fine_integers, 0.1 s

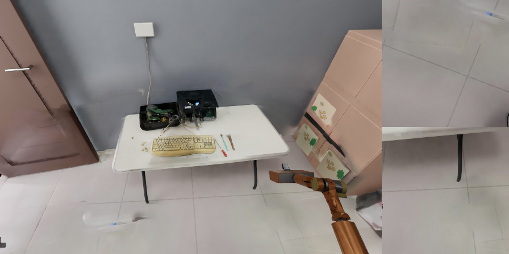R 699 -443 173, 67 -1 -74, 1 -100 2, 84. L 346 739 187, 28 13 -95, 42 -91 0, 84. Base. Head 0 41. Camera 164 2 960, 75 1 -67, 1 -100 0
69874,-44346,17334,29148,212,11205,8366,34641,73870,18719,-29674,-6471,-4692,8395,0,0,0,-2,7236

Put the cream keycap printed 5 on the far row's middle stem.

69874,-44345,17334,29149,207,11203,8366,34644,73892,18719,-29669,-6466,-4699,8396,953,-240,-63,0,7237
